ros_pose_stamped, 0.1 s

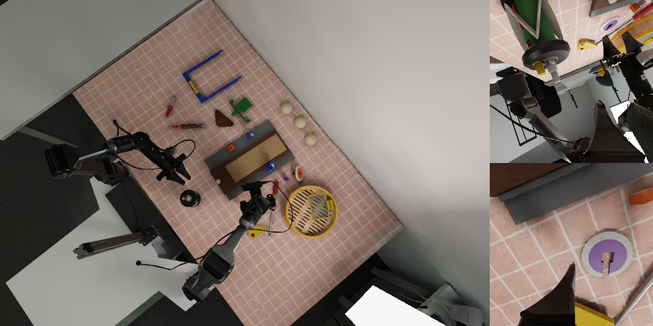R 395 -195 55, 0 1 -100, 90 -43 0, 86. L 235 51 208, 15 -88 -46, 92 -5 39, 25. Camera 341 -178 1400, 9 11 -99, 78 -63 0
right_pose: {position: {x: 0.3955, y: -0.1949, z: 0.0554}, orientation: {x: -0.845, y: -0.535, z: -0.004, w: 0.003}}
right_gripper: {position: 0.0857}
left_pose: {position: {x: 0.2350, y: 0.0513, z: 0.2079}, orientation: {x: 0.684, y: 0.511, z: -0.238, w: 0.463}}
left_gripper: {position: 0.0253}

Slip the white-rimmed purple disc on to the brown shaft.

right_pose: {position: {x: 0.3954, y: -0.1955, z: 0.0484}, orientation: {x: -0.845, y: -0.535, z: -0.004, w: 0.003}}
left_pose: {position: {x: 0.2341, y: 0.0509, z: 0.2082}, orientation: {x: 0.685, y: 0.509, z: -0.240, w: 0.462}}
left_gripper: {position: 0.0257}
